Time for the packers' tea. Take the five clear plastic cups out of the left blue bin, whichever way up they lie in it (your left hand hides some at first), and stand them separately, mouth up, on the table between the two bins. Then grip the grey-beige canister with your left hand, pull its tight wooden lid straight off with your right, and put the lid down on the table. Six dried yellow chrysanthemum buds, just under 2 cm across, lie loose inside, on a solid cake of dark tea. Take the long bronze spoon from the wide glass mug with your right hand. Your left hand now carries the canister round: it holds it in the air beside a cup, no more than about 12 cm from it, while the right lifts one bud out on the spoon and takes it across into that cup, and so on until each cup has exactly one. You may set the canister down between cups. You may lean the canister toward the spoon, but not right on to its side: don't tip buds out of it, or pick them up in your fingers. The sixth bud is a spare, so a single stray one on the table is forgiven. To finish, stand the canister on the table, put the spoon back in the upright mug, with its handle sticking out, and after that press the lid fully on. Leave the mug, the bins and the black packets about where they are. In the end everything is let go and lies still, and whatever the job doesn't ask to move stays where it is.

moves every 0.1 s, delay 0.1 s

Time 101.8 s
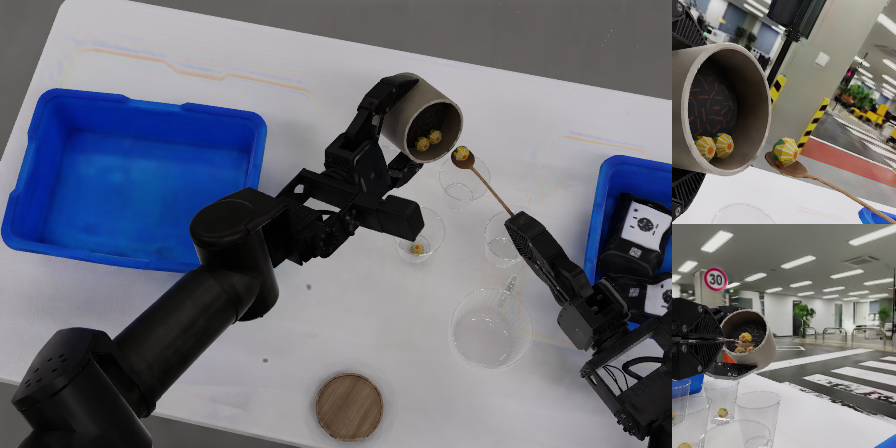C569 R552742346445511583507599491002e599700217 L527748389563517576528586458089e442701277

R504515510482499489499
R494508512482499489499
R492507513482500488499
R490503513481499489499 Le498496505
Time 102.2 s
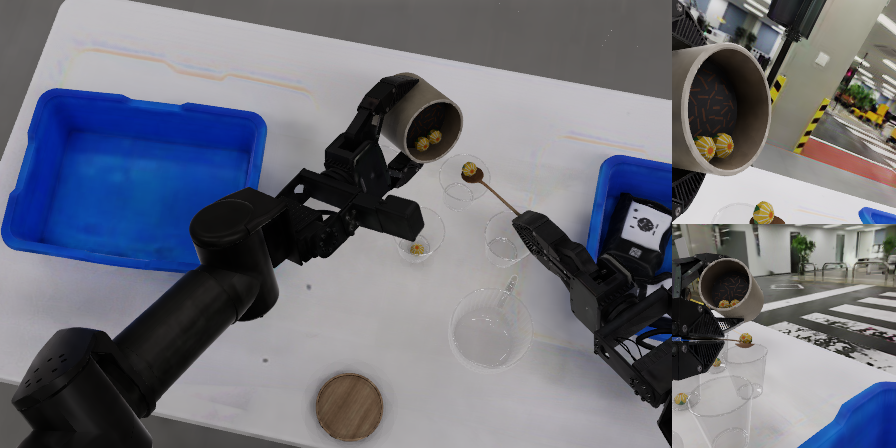C569 R554750349451542576523591465003e601697222 L527748389563517576528586458089e442701277

R489500513481499489499 Le497495505
R491496515482499488499 L501498501
R489495514483499489499 L502496501
R490492515484500490499e482493538 L501498501
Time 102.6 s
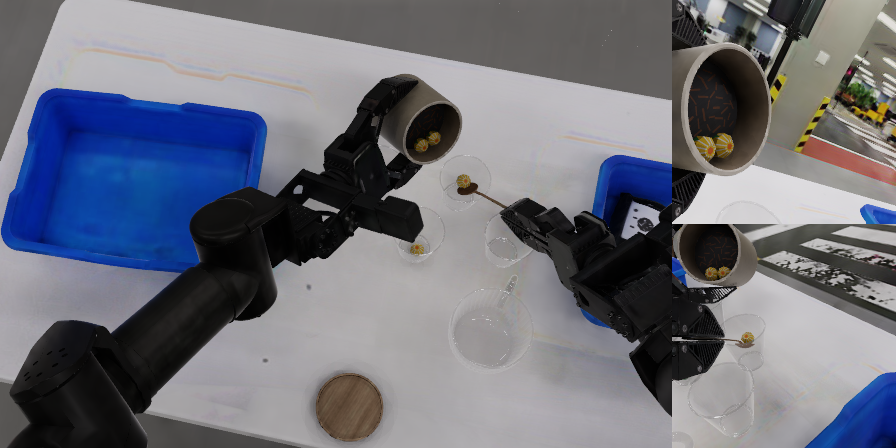C569 R551752353460570560538572442003e598694234 L527748389563517576527587458089e442700278

R491492514485500491499
R492492513490499494499
R495494511493500495499 L499502500
R498498505495500497499
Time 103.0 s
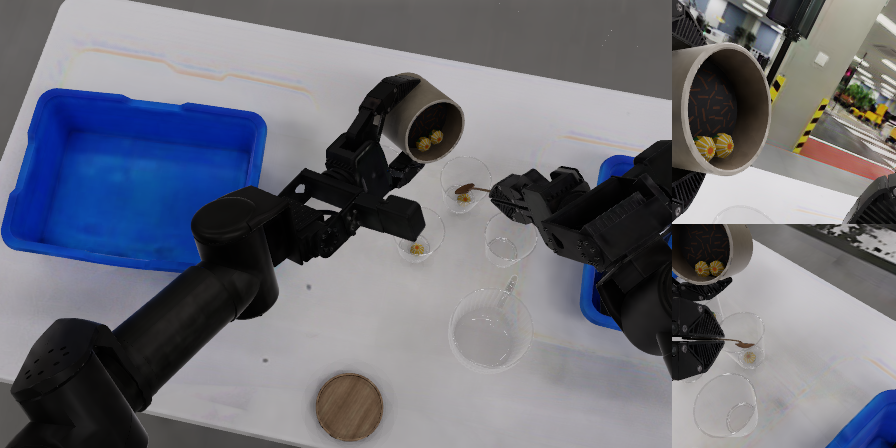C569 R548750357470584545546555430002e591691246 L527748389563517576528586458089e442700279

R497498503
R503493496501500500499
R504487491503499501499
R509475483506500503499 L502500495
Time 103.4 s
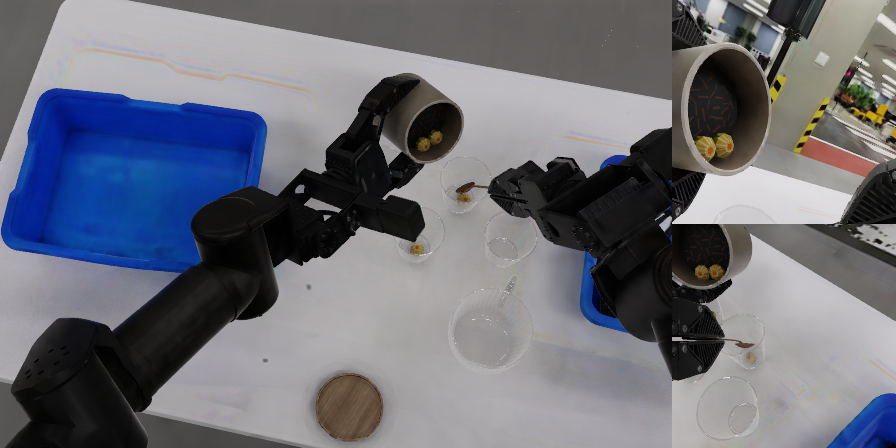C569 R548747357470585544547553429002e591690247 L527748389563517576528586458089e442700278

R512467477507500504499 L505499491
R513464471509500505499 L513498480e489505495
R512465468510500506499e523504453 L518498473e488506493
R512471462507500504499e521502451 L522498468
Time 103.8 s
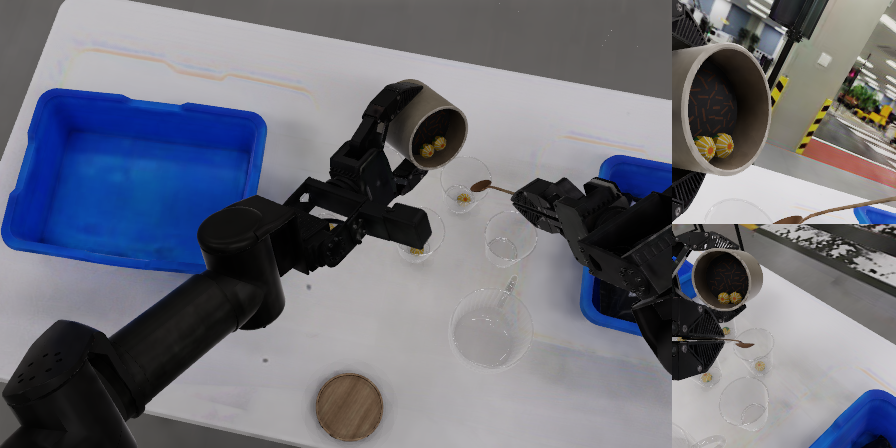C569 R553733349465577553543564436002e601690234 L529748385562517577528587458089e439701277

R511475459505500503499 L523499468
R511480458503500502499 L520500470
R510485457 L519502470
R503493476 L517501475
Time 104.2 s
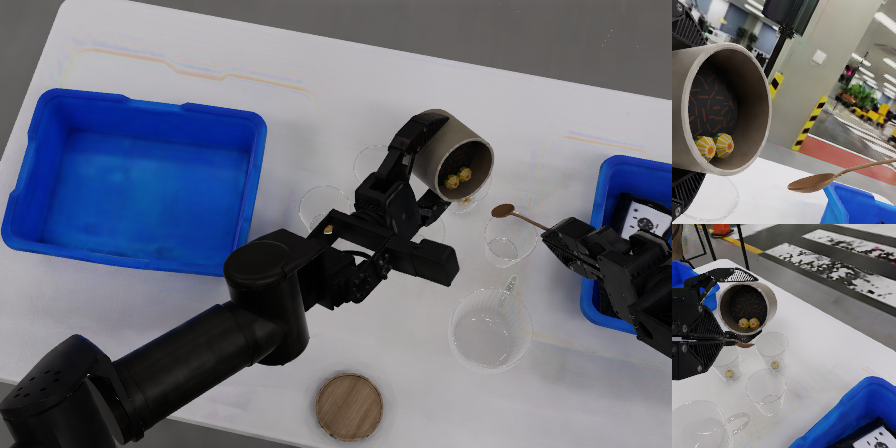C569 R558723333461572558539570440002e610689217 L536748374562517577527587458089e437704273

R496499495 L514500481
R492502506 L507499491
R491502509 L504500495
R495502507 L502499497
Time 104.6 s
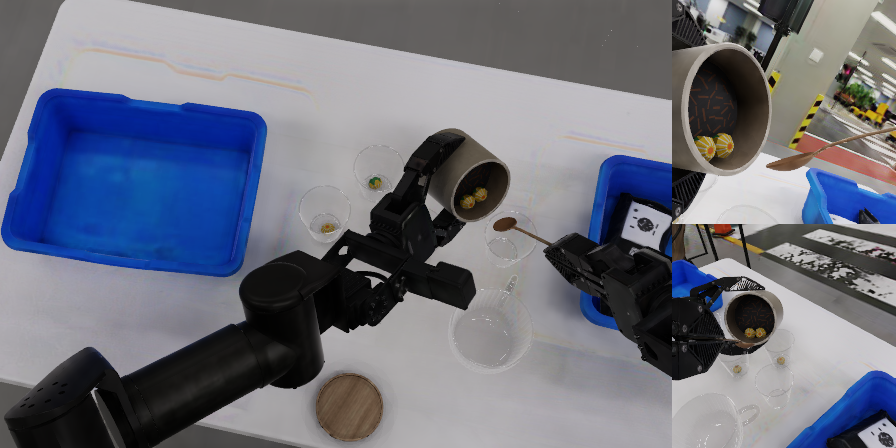C569 R556722330461572558540570440002e611688213 L540748369562517576527586458089e438706271

R498501503 L502499497
L502500498
hold
hold
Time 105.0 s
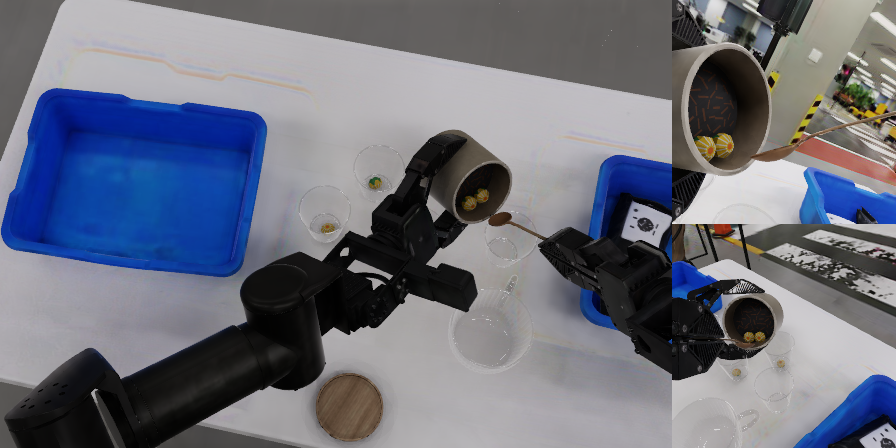C569 R556722332461572558539570440002e610689217 L541748368563517576528586458089e438706270

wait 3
R490496512488502497499
R480491524475504495499
R477487525486502498499
R488496516
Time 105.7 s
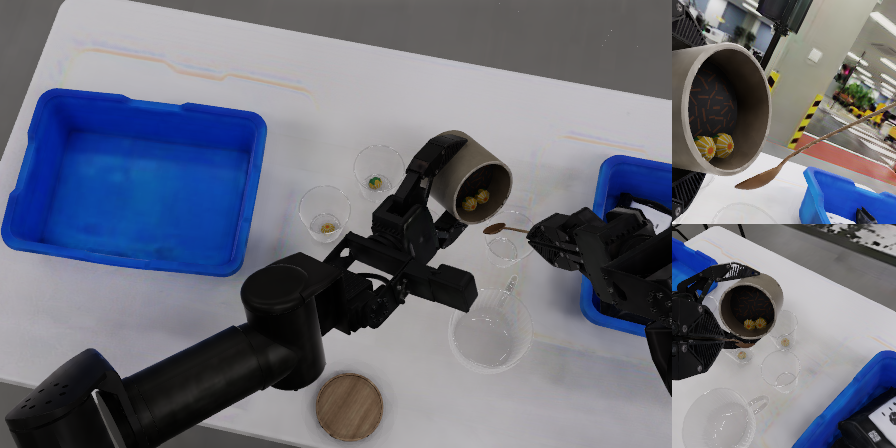C569 R551722336467584543540554426002e604690229 L541748368563517576528586458089e438706270

R498510504e504493503
R497509503e506492502
R500506503
R498505504
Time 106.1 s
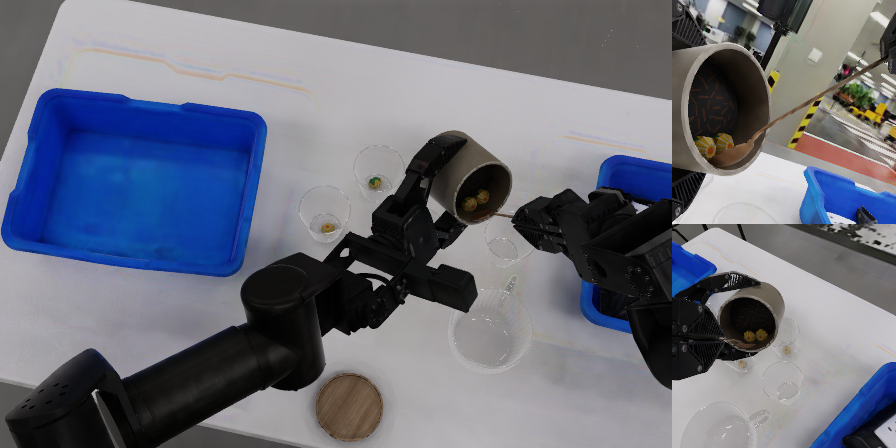C569 R549724339468584543540553426002e603688234 L541748368563517576528586458089e438706270

R498505502502500502499
R499506500505500503499
R502509495509500505499
R503509492513501507499
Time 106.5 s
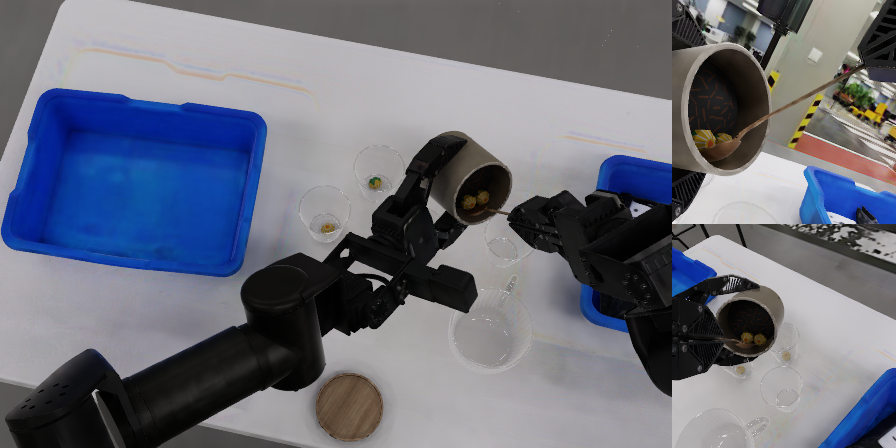C569 R548725340465580548538559429002e604689231 L541748368563517576527586458089e438706270

R505511490513501507499
R503510491512500506499
R503504494512499504499
R502500495512498503499
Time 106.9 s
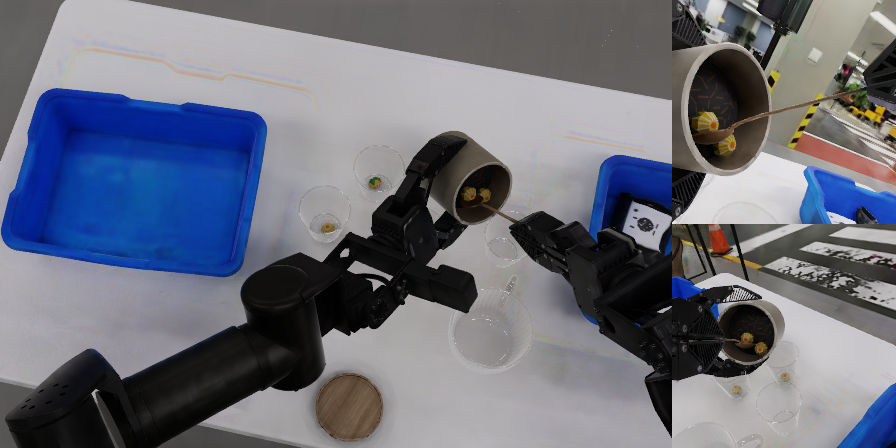C569 R549728338457566562531575442002e608691219 L541748368563517576528586458089e438706270

R502497497513498502499
R502498498513498502499
R504508494517499508499
R507518490522500513499
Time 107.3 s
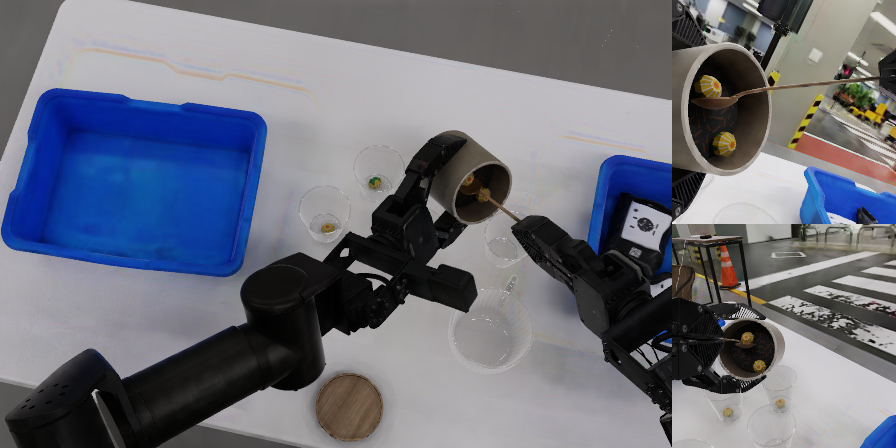C569 R549726338452548573527588460002e609691211 L541748368563517576528586458089e438706270

R508531487521500514499
R506532490521500514499
R503529496519500513499
R501527498517500512499
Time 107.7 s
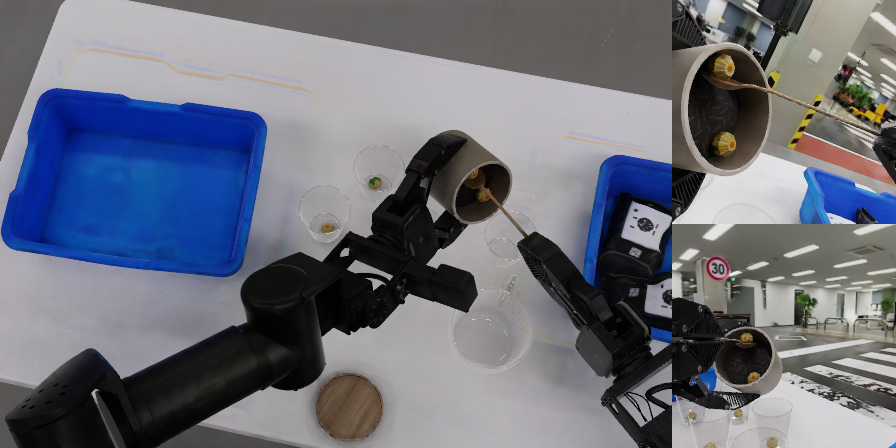C569 R552733336445510583507599492002e604697206 L541748368563517576528586458089e438706270

R500516503512501508499
R500509504506501505499
R501497501502500502499
R504495496
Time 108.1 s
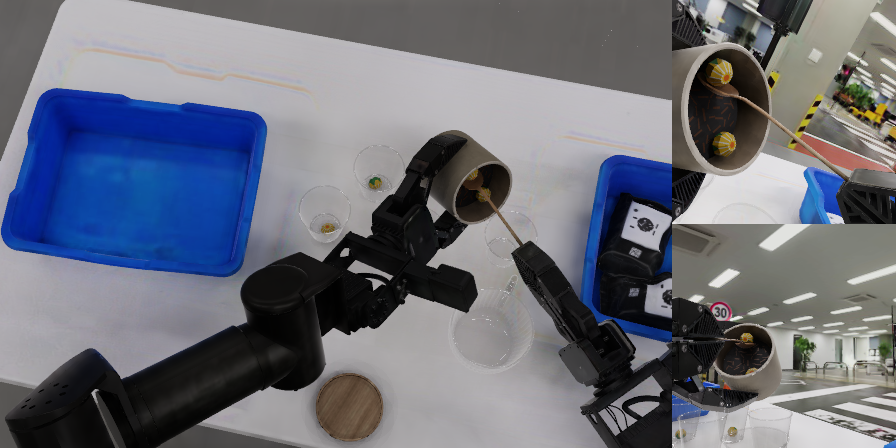C569 R552739336445492583496600507002e598702209 L541748368563517576528586458089e438706270

R508493488498500498499
R511494482496500497499
R514495478496500497499
R514497476496500498499
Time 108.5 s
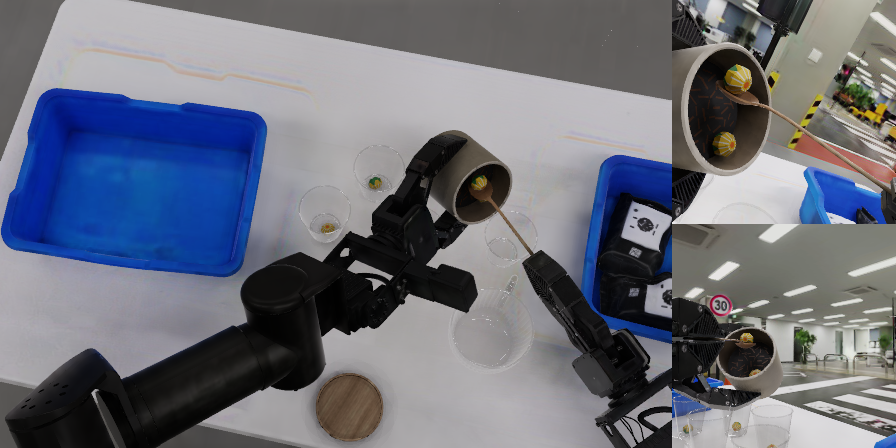C569 R555737331445497583499600503002e602699205 L541748368563517576528586458089e438706270

R512499480497500498499
R509498485498500498499
R505498492
R502499497
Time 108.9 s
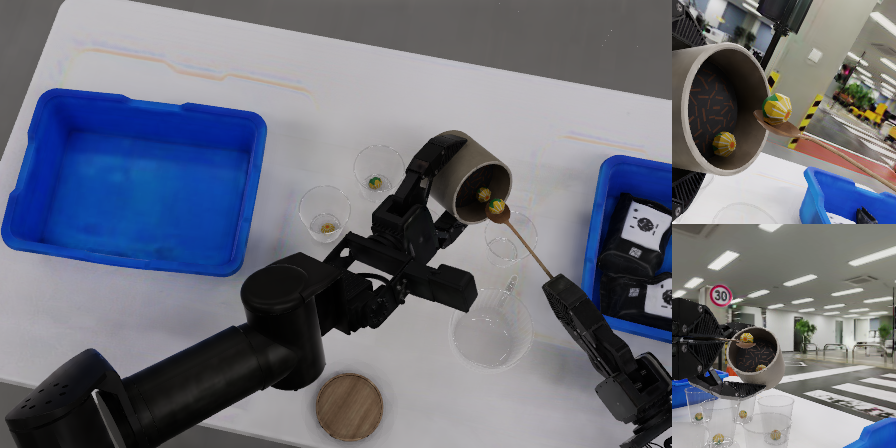C569 R559736325445501583502600499002e607695199 L541748368563517576528586458089e438706270

hold
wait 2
R505504500498500500499
R511508501496500499499
R519515502493500496499
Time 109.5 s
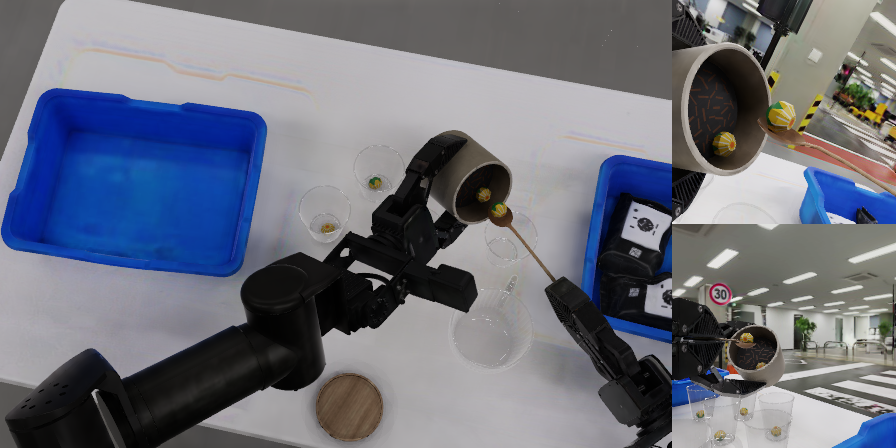C569 R561737324445503583502600497002e607694199 L541748368563517576528586458089e438706270

R524519503492500494499
R518518506489500492499
R510516508486500491499
R500510509484499491499
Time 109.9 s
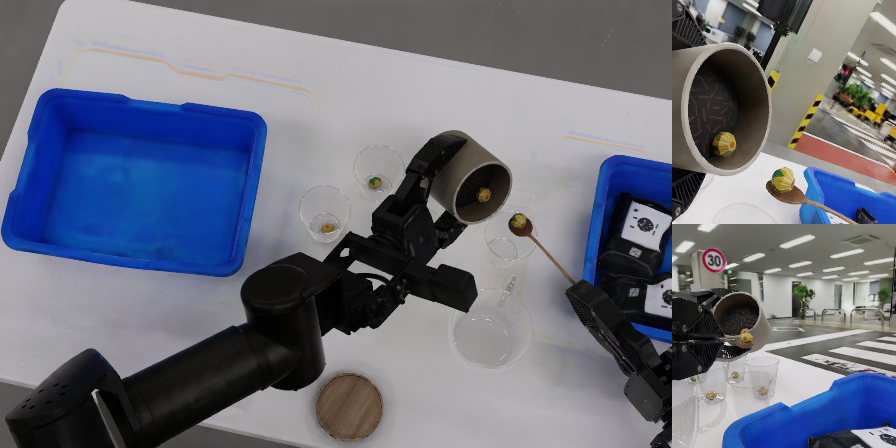C569 R568745326446521582512598483002e610691201 L541748368563517576528586458089e438706270

R495508510483500490499 Le498496505
R492504512484500490499 Le498496506
R491503512484499490499 L499498502
R492500512484499490499 L499498502
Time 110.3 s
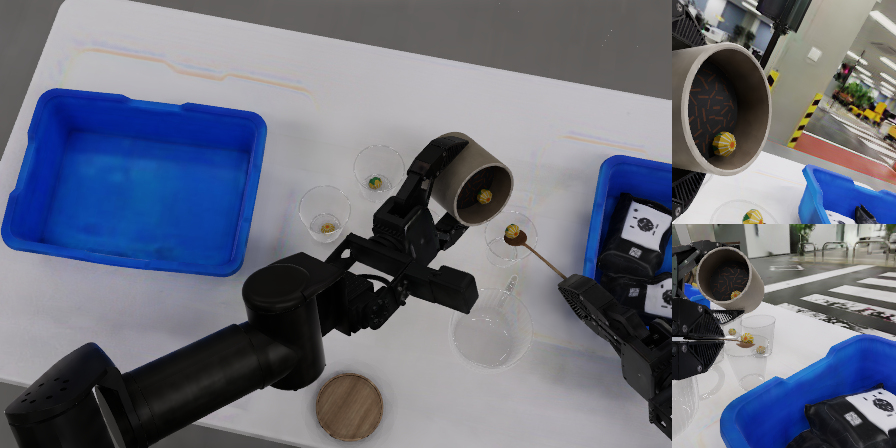C569 R567751329452549573527587459002e611689205 L541748368563517576527586458089e437706271

R492496513484499490499
R491494513484499490499
R491493514486500491499
R491492514487500492499e488507532
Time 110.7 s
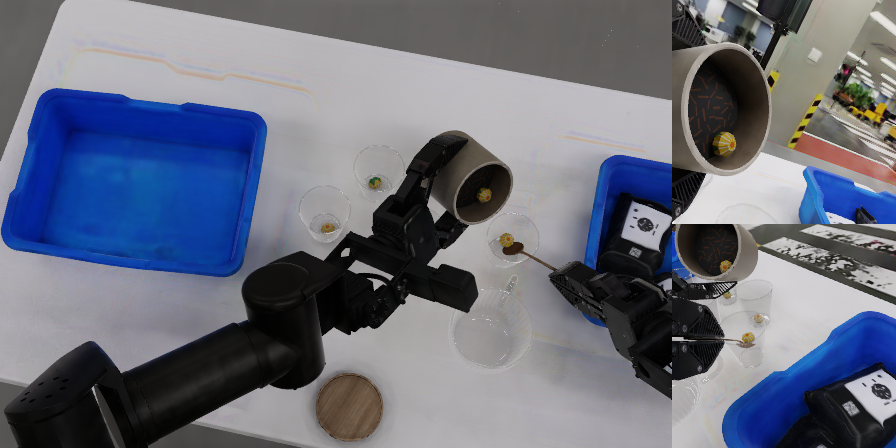C569 R565752333462573557540568439002e609690215 L541748368563517576527586458089e437705272

R491492513487499492499
R493492513491500494499
R495493511495500496499
R497498504497500498499
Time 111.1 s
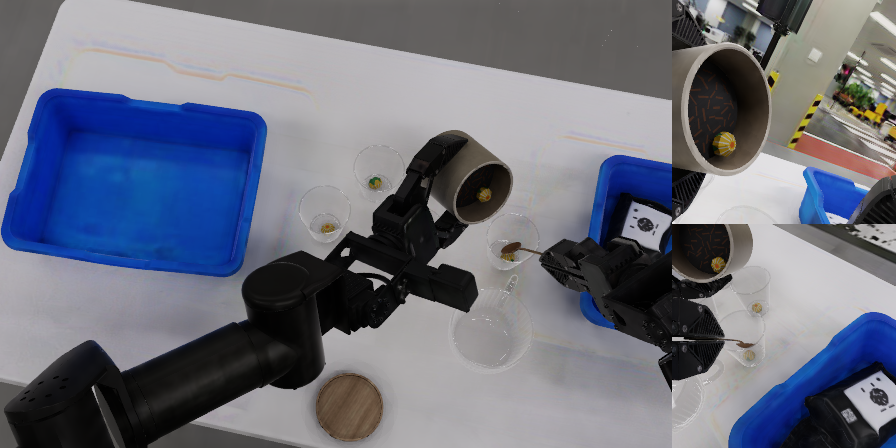C569 R562750336471585544547553429002e605691226 L541748368563517576528586458089e437705272

R499499502 Le499497504
R502493497502500501499 L493501496497499497490e490499500
R504487493503500502499 L486501491494498495490
R507478485505502503499 L474504483488495491490
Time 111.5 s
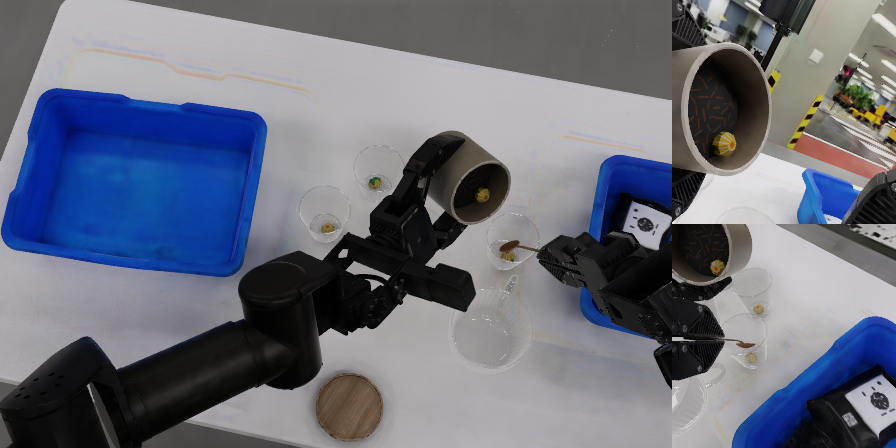C569 R562747336471585544547553429002e605691226 L539748368562517576530585456089e434705271

R506472479507504503499 L468505478484494487490
R495478472507511502499 L466505475484494486490
R483487467507518502499 L466504476484494486490
R468495461507521502499 L466503475484494486490
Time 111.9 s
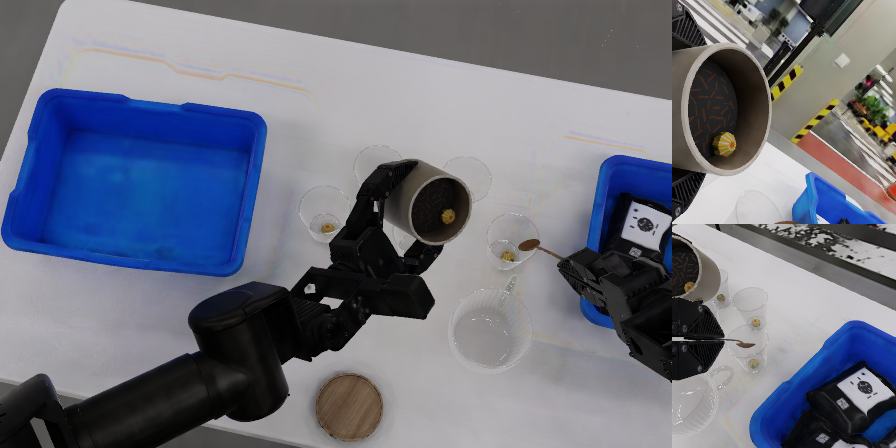C569 R564738329475579556536561430002e609691213 L527750359559522577548567444089e422708263

R465497459507523502499e466537462 L465503476484493486490
R459498459507523504499e451544469 L466503475484494485490
R459499459506523504499 L466503475484494485490
R460499460506523504499 L464503476484494486490
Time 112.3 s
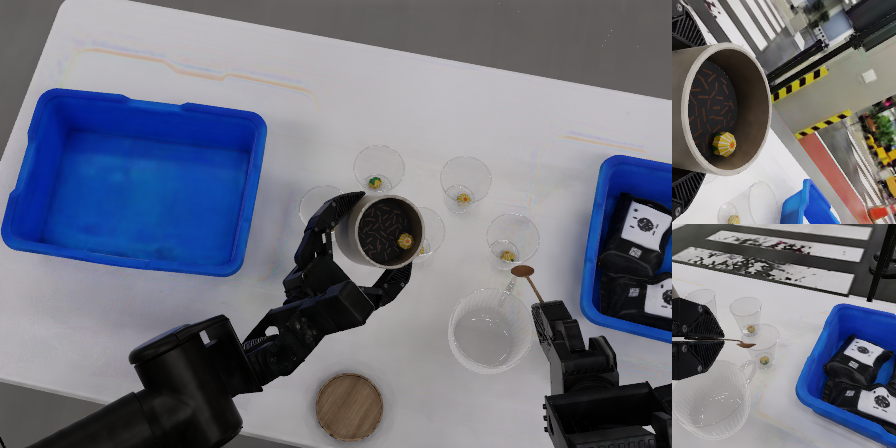C569 R554735314497571571510570430002e596703198 L513751349557527577566541437089e410709251

R460499461506523504499 L465503476484494486490
R467503469504518504499 L467505477485494487490e477495469
R474505478502512503499e444512479 L469508478485494488490e481495469
R488503489501506501499e469505486 L477518482488496490490
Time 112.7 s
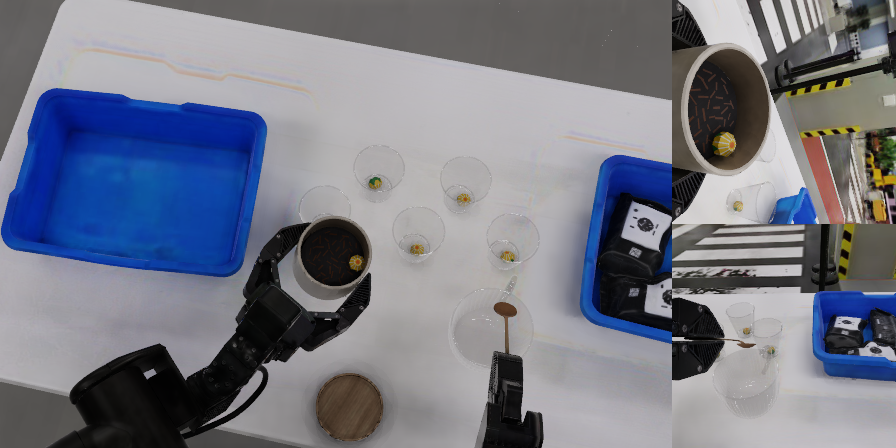C569 R543733301517564575488577437002e572715190 L499753340556532576577513438089e400707240

R494504495 L483527487492497493490
L491540492495498497490
L496548495497499499490
L499543497
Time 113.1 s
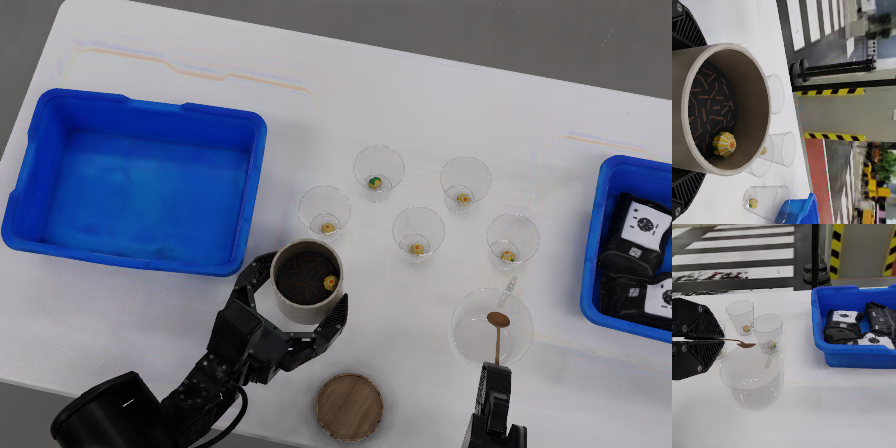C569 R541734299518564574485577437002e565716187 L493764336556534576580501440089e400708234

L499536498
L500522500
L501515498
L501506499
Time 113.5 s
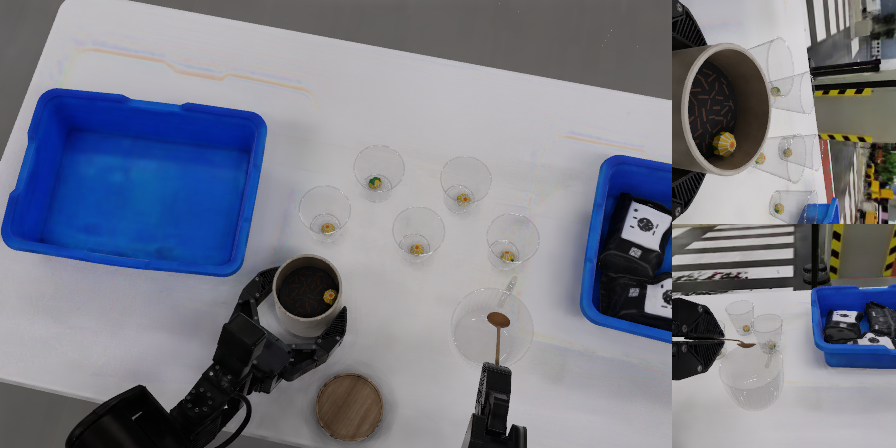C569 R541734299519564574485577437002e565716187 L493776336556534576580500440089e406712233

L501503498
L501502498
L501502498
L501502498
L501502498
L501501498
L501501498
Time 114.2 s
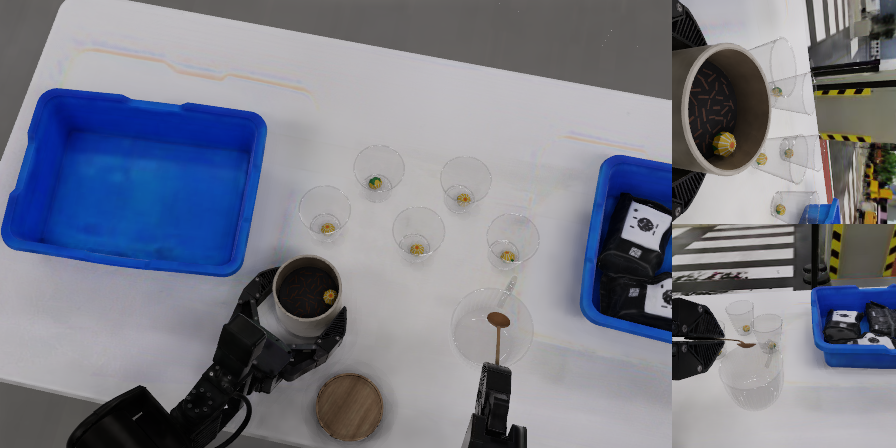C569 R541734299519564574485577437002e565716187 L493776336556534576580500440089e407712234

L501501499
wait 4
R500508501
R501516502
R501532503
R501543505
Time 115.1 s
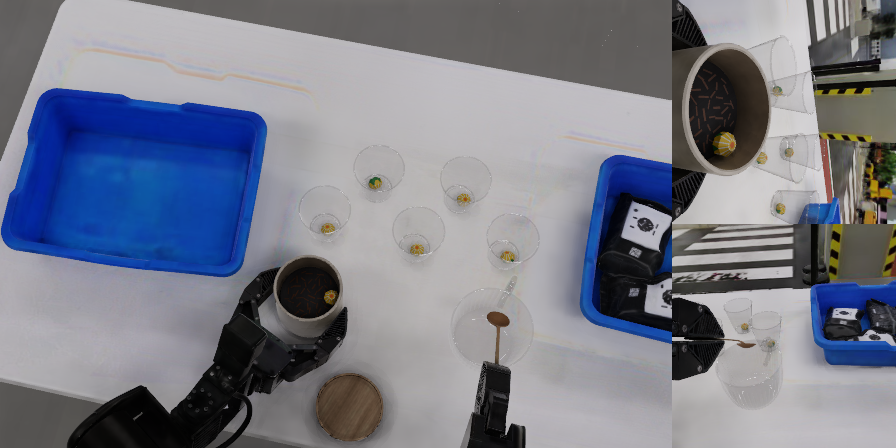C569 R541738300519564575484577438002e565716187 L493776336556534575580500440089e407712234

R500545504
R501540504
R501529503
R501521503
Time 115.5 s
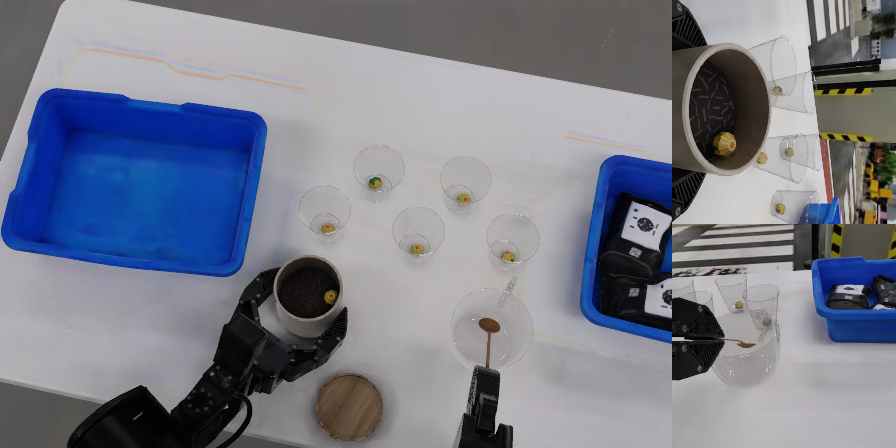C569 R542754302519564574485577438002e566716186 L493776336556534575580500440089e407712234

R500513503
R500509502
R500503501500500501529
R499502500500500501529
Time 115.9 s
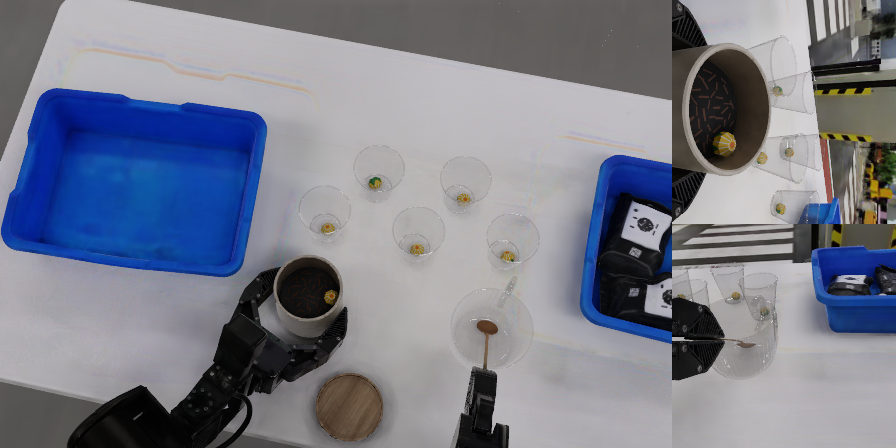C569 R542759303519564574485577438004e566716187 L493776336556534575580500440089e407712234

R499500501500500500523
R499500500499500500509e503500504
hold
hold
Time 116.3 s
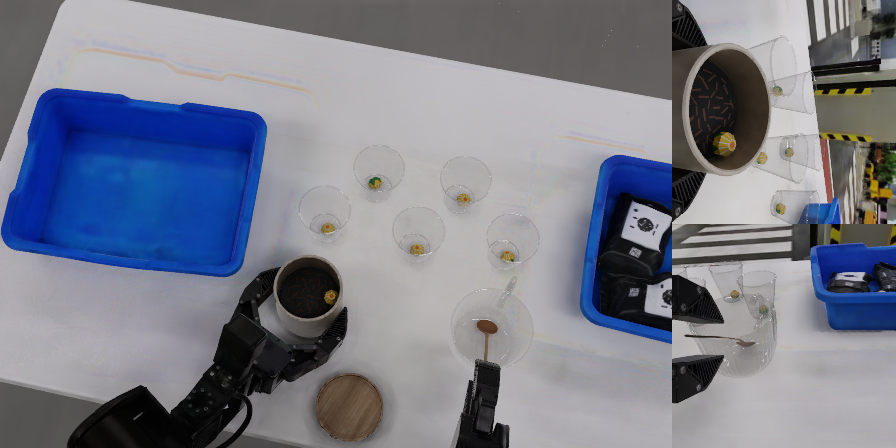C569 R542760303519565574484576437030e566716187 L493776336556534575580500440089e407712234

hold
hold
hold
hold
hold
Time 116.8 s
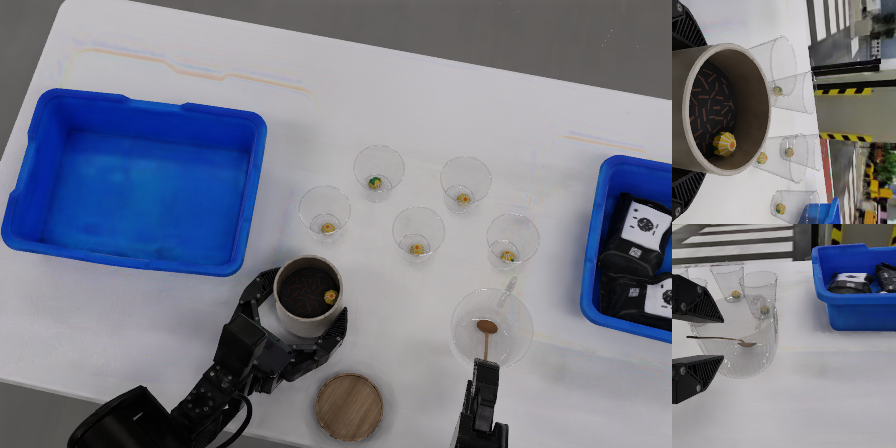C569 R542760303519565574484576437030e567716187 L493776336556534575580500440089e407712234

hold
R498495494501497502500
R496489488502493505500
R492483480503488506500
R490479476505485505500
R488486482508481496517
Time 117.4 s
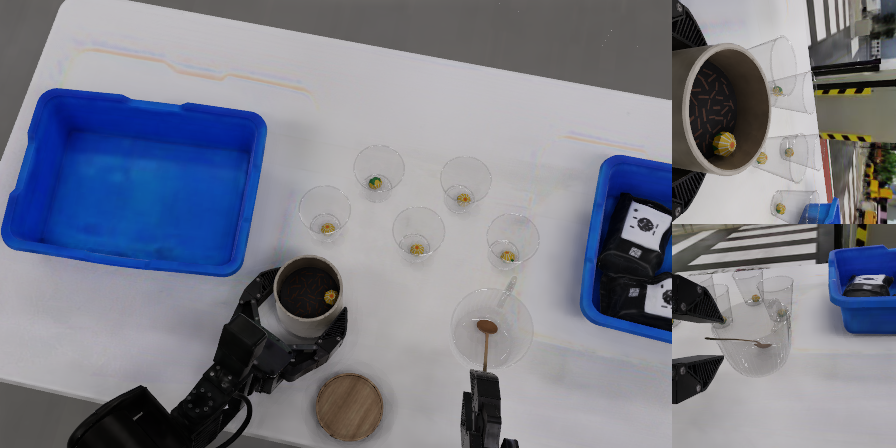C569 R539754298505563578487578438030e577711182 L493776336556534575580500440089e407712234

R486493490510478488517
R483501495511477482528
R484503498513477480520e520487501
R483504500513477480528
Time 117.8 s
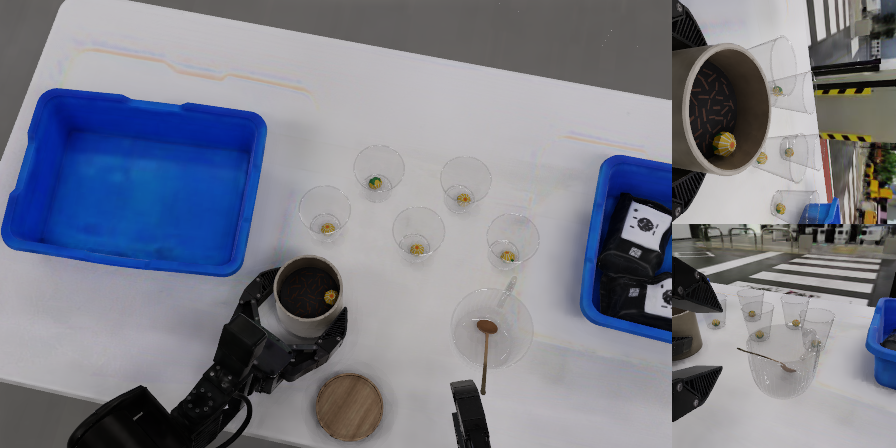C569 R533750295489549586518586453054e591703179 L493776336556534575580500440089e407712234

R485504500513478479520
R484504500514478479526
R483506500513477479518
R484508500513477479520
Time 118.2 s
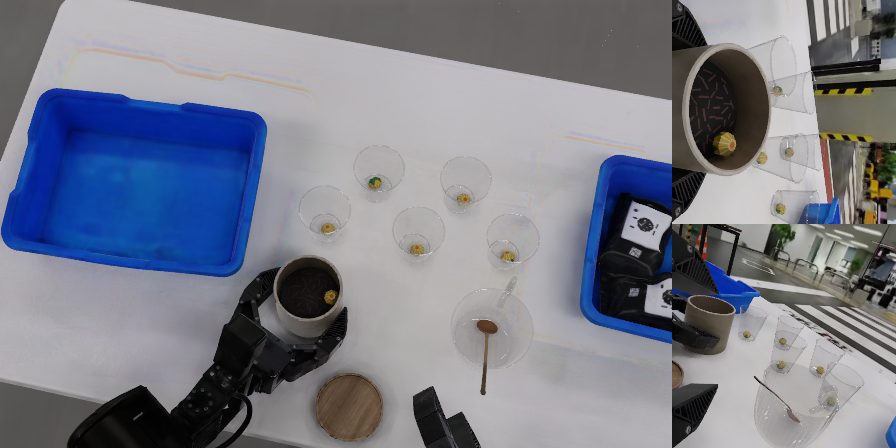C569 R525751294472536589553583484083e597699182 L493776336556534575580500440089e407712234

R484508502514477479513
R484511501514478479512
R485511502514478480507
R485514502513477480500
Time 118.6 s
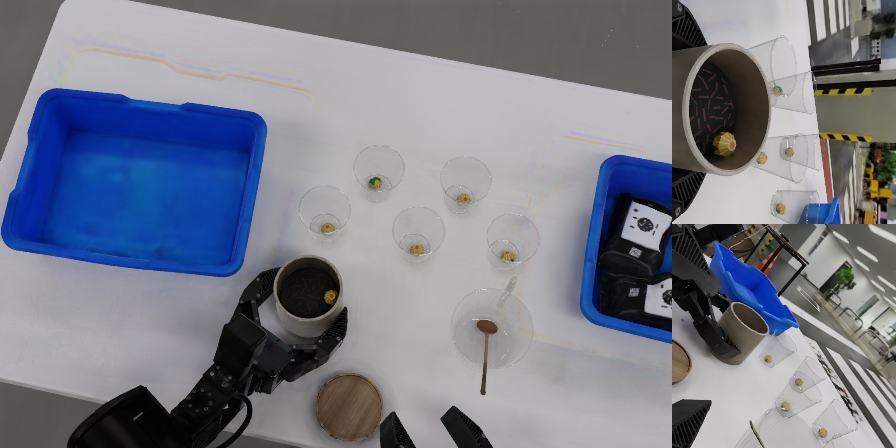C569 R518753294452527583574564522101e601698189 L493776336556534575580500440089e407712234

R485515503513478479500
R485515503514478479500e500503517
R484515502514477480500e498504517
R486515503514478480500
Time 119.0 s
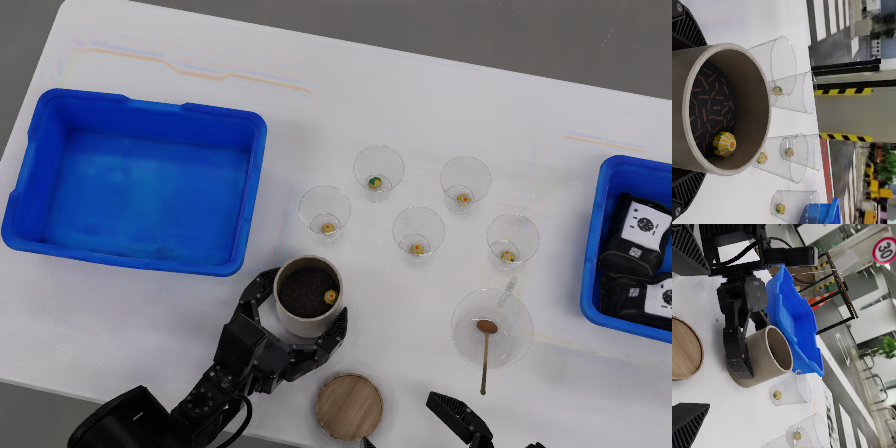C569 R510759293434528569574534558104e603698196 L493776336556534575580500440089e407712234

R486514504515479480500
R487511503511483484500
R490508503508487488500
R495504502504493494500
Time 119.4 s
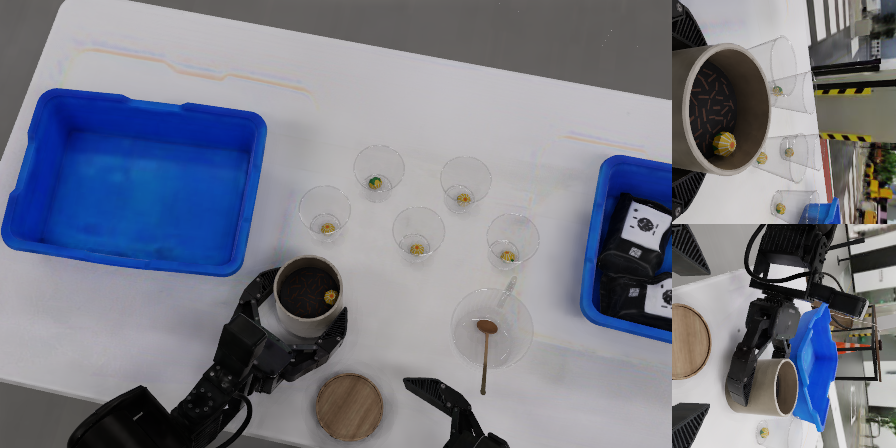C569 R505764294424533555560504580104e602699204 L493776336556534575580500440089e407712234

R499502502
hold
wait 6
R497506502
R494512504
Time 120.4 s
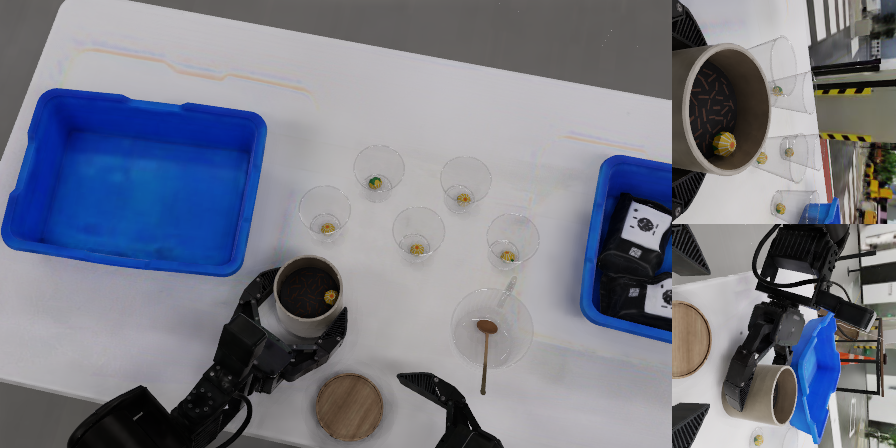C569 R504765295423535553557500582104e601700206 L493776336556534575580500440089e407712234

R490520507
R488525509
R489523508
R492519506
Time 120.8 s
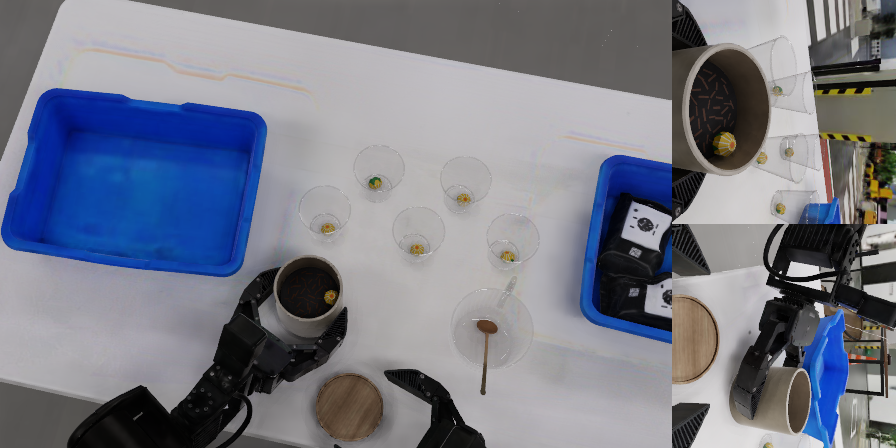C569 R500773297423535553557500582104e595705209 L493776336556534575580500440089e407712234

R496512505500500500495
R497507503500500500495
R499502502501500500495
hold
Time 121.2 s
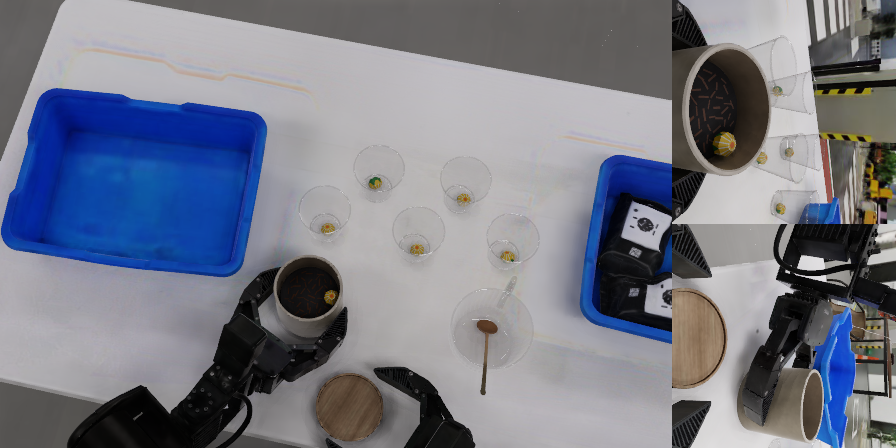C569 R498778299423535553557500582100e591707211 L493776336556534575580500440089e407712234

R500500500500500500460
R499500499500500500460
R499499499500500500460
R500499500500500500460
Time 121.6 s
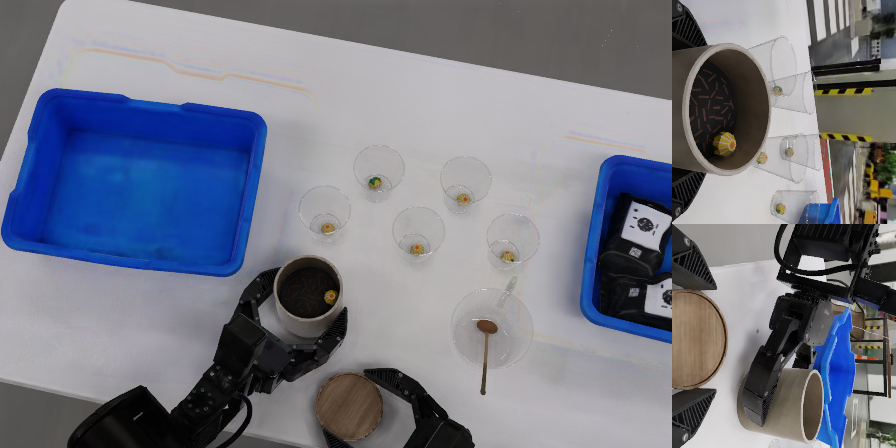C569 R498778299423535553557500582086e590708211 L493776336556534575580500440089e407712234

R500500500500500500460
R501501500500500500460
hold
hold
